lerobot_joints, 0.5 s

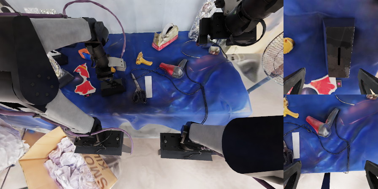R joints -13 74 90 -78 -6 -11, 276 -234 310, 47 0 -88, 0 -100 0, 90. L joints -3 93 67 -62 -1 73, 290 177 114, 4 1 -100, -97 -24 -4, 73. Camera -59 -25 552, 48 6 -87, 5 -100 -4
{"right_j1.pos": -12.7, "right_j2.pos": 74.2, "right_j3.pos": 89.9, "right_j4.pos": -78.3, "right_j5.pos": -5.9, "right_j6.pos": -11.3, "right_grip.pos": 100, "left_j1.pos": -2.9, "left_j2.pos": 92.9, "left_j3.pos": 66.8, "left_j4.pos": -61.5, "left_j5.pos": -0.5, "left_j6.pos": 73.5, "left_grip.pos": 81}

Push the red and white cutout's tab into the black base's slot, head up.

{"right_j1.pos": -12.7, "right_j2.pos": 74.2, "right_j3.pos": 89.9, "right_j4.pos": -78.3, "right_j5.pos": -5.9, "right_j6.pos": -11.3, "right_grip.pos": 100, "left_j1.pos": -2.9, "left_j2.pos": 92.4, "left_j3.pos": 66.7, "left_j4.pos": -64.7, "left_j5.pos": -0.3, "left_j6.pos": 73.0, "left_grip.pos": 83}
